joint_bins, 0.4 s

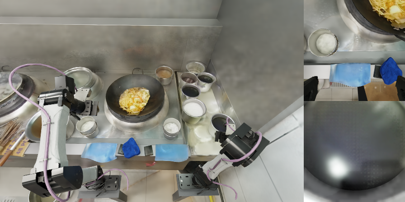R joints -55 98 35 5 -28 -37, 263 -492 89, 66 -11 -74, -16 -99 1, 87. L joints 12 74 90 -79 7 12, 276 299 366, 46 -2 -89, -3 -100 1, 90. Camera -128 -9 917, 64 -2 -77, -2 -100 1

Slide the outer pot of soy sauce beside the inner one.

143 144 148 128 132 137 244 128 128 128 128 128 128 255
